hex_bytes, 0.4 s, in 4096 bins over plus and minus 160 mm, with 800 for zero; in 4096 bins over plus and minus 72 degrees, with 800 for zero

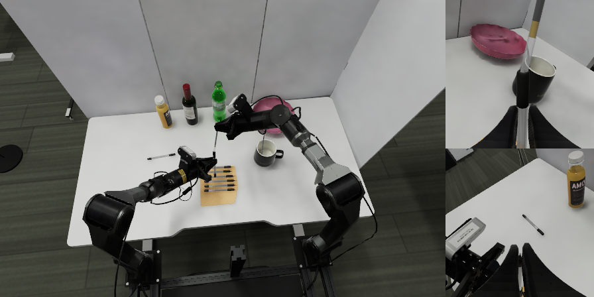R -26 741 499, -87 47 17, 35 33 88, 2. L -53 889 446, 76 32 57, 65 -31 -69, 8. Camera 1063, -1 87 49, 100 2 0

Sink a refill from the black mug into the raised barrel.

78B80A853800800800FFF81F7CD7FB8097FA8C5FFF
